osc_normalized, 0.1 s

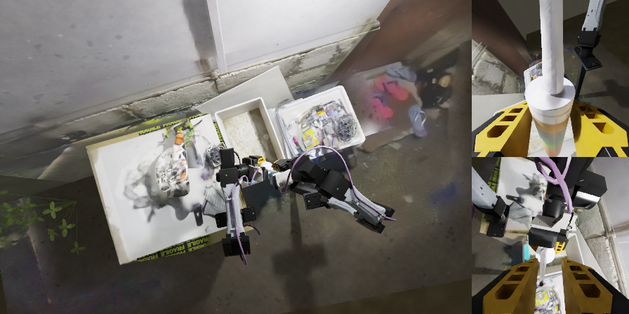R 194 36 347, 23 67 -71, 94 3 33, 28. L 218 66 235, -2 -88 -48, -96 15 -23, 46. Camera 227 183 1367, 5 -1 -100, -20 -98 0

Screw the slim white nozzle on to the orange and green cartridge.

[0.004, 0.001, 0.003, -0.127, -0.100, 0.150, 0.43, 0.000, 0.000, 0.000, 0.000, 0.000, 0.000, 1.00]
